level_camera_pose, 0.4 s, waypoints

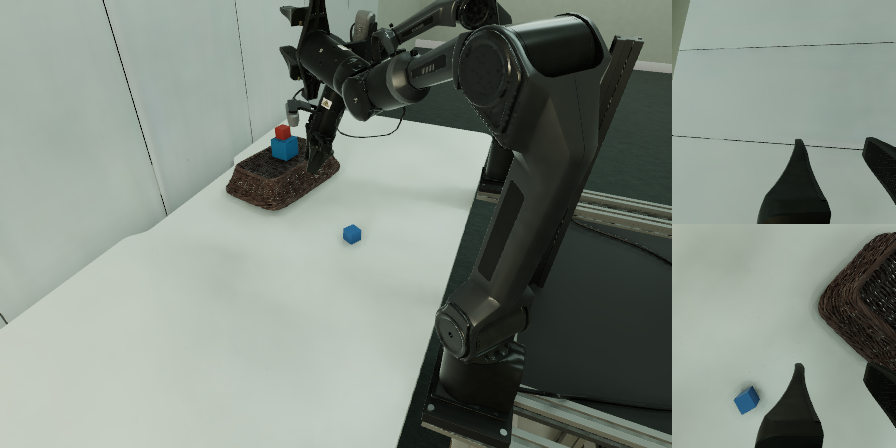R -56 449 846, -35 93 -9, -15 4 99, 56. L -76 151 734, -56 -17 81, -10 99 14, 56. Camera 588, 0 59 81, 100 0 0
R486612461465593491485504599056 L481538434444483581490599514056

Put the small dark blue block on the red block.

R514628439468591475439500579057
